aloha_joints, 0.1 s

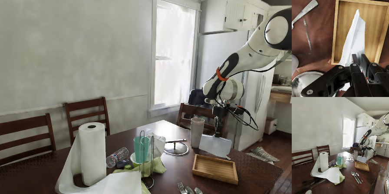R joints -22 15 -22 -124 11 137 -73, 408 -381 197, 0 2 -100, -38 92 2, 9. Camera 174 563 605, 60 -77 -22, -78 -62 2
[-0.376, 0.256, -0.386, -2.160, 0.185, 2.386, -1.266, 0.10]

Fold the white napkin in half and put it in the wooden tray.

[-0.329, 0.138, -0.398, -2.299, 0.111, 2.436, -1.162, 0.00]
